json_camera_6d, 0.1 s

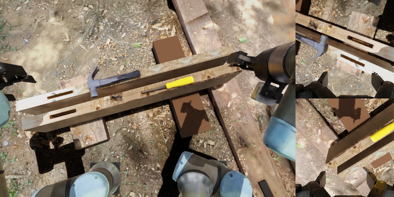R 289 -91 500, 8 -13 99, -94 -34 3, 78. L -367 -29 494, 20 2 98, -77 62 14, 81. Camera 858, 0 -24 -97
{"right": {"position": [0.289, -0.091, 0.500], "rotation": [-0.337, 0.930, 0.148, -0.938, -0.345, 0.028], "gripper": 0.078}, "left": {"position": [-0.367, -0.029, 0.494], "rotation": [0.602, 0.785, -0.144, -0.772, 0.619, 0.144], "gripper": 0.081}}

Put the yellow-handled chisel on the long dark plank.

{"right": {"position": [0.253, -0.086, 0.520], "rotation": [-0.493, 0.865, 0.091, -0.865, -0.499, 0.055], "gripper": 0.072}, "left": {"position": [-0.409, 0.001, 0.506], "rotation": [0.758, 0.566, -0.325, -0.556, 0.821, 0.131], "gripper": 0.080}}
